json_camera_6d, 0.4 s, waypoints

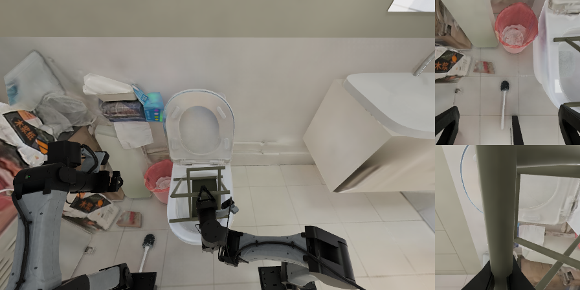R -50 165 634, -18 -74 65, -6 66 75, 8. L -397 134 614, -4 25 97, 100 -3 5, 98. Camera 1250, 1 -67 -74
{"right": {"position": [-0.050, 0.165, 0.634], "rotation": [0.982, -0.096, 0.160, -0.057, 0.663, 0.746], "gripper": 0.008}, "left": {"position": [-0.397, 0.134, 0.614], "rotation": [-0.036, -0.969, 0.246, 0.999, -0.025, 0.048], "gripper": 0.098}}

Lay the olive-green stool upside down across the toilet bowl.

{"right": {"position": [-0.050, 0.196, 0.650], "rotation": [0.980, -0.128, 0.150, -0.022, 0.683, 0.730], "gripper": 0.000}, "left": {"position": [-0.397, 0.134, 0.614], "rotation": [-0.036, -0.969, 0.246, 0.999, -0.025, 0.048], "gripper": 0.098}}
